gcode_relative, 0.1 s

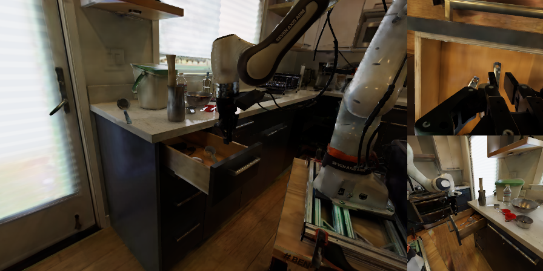R 376 94 1, -8 -15 -99, 14 98 -16, 13. Camera 135 741 267, 44 -83 -35, -87 -49 6

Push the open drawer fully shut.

G91 G1 X-14.6 Y2.9 Z-0.4 A-1.9 B0.8 C-0.5 S0.0
